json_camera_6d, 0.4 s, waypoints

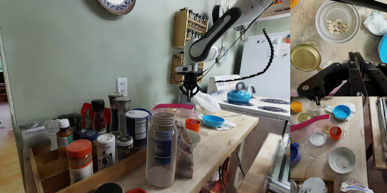R 271 20 858, 1 98 19, 87 8 -49, 8. Camera 315, 2 -98 -20
{"arm": {"position": [0.271, 0.020, 0.858], "rotation": [0.494, -0.170, 0.853, 0.869, 0.081, -0.488], "gripper": 0.008}}

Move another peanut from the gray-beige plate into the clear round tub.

{"arm": {"position": [0.275, 0.046, 0.920], "rotation": [0.434, -0.174, 0.884, 0.901, 0.099, -0.423], "gripper": 0.000}}
